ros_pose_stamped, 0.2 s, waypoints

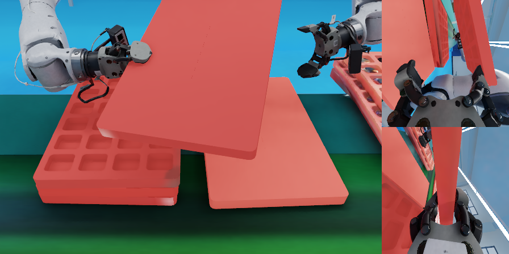R 406 -88 244, 2 99 11, 23 -11 97, 31. L 298 294 201, 37 -91 -20, -5 -23 97, 119. Camera 1075 10 602, -76 0 -64, 0 100 0
right_pose: {position: {x: 0.4061, y: -0.0877, z: 0.2437}, orientation: {x: -0.085, y: -0.663, z: -0.740, w: 0.076}}
right_gripper: {position: 0.0315}
left_pose: {position: {x: 0.2981, y: 0.2942, z: 0.2013}, orientation: {x: 0.767, y: 0.098, z: 0.165, w: 0.612}}
left_gripper: {position: 0.1194}

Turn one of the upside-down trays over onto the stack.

right_pose: {position: {x: 0.4091, y: -0.0965, z: 0.2633}, orientation: {x: -0.146, y: -0.625, z: -0.759, w: 0.107}}
right_gripper: {position: 0.0000}
left_pose: {position: {x: 0.2667, y: 0.3089, z: 0.1913}, orientation: {x: 0.795, y: 0.123, z: 0.196, w: 0.560}}
left_gripper: {position: 0.1204}
